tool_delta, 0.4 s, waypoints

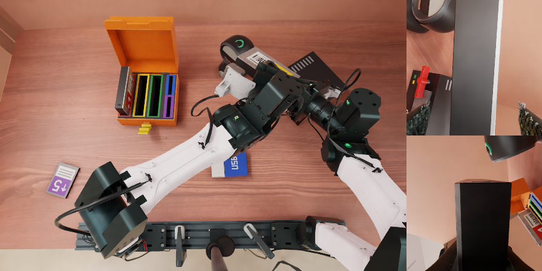R 199 554 320, -62 16 77, -29 86 -41, 27. L 140 537 329, 25 45 86, 29 -88 38, 72. Camera 787, -2 95 31, 100 2 0

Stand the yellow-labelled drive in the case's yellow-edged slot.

R500500500501501500473 L496500500501497503458
